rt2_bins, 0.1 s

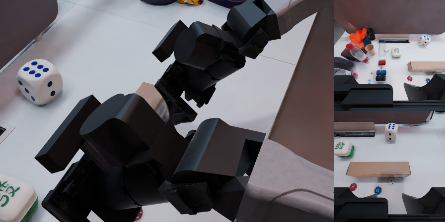R 355 -40 122, 64 1 -77, 0 -100 -1, 74. L 338 308 253, 74 2 -67, 2 -100 0, 74. Camera 125 545 779, 29 -63 -73, -91 -41 0

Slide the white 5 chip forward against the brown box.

0 128 128 128 128 128 128 0 128 128 128 128 128 128 1
